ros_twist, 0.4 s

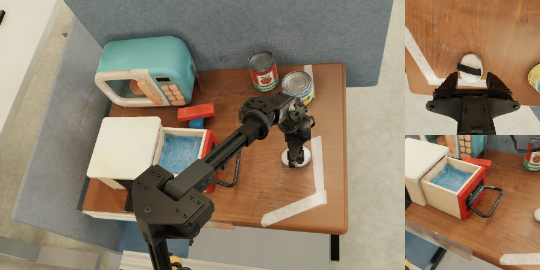R 323 -166 54, -1 -2 -100, 98 18 -1, 47. Camera 10 -250 744, 41 35 -85, 19 -94 -29

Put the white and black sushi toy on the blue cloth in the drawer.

twist: {linear: {x: -0.001, y: -0.006, z: -0.003}, angular: {x: -0.03, y: 0.01, z: 0.00}}
gripper: {position: 0.048}
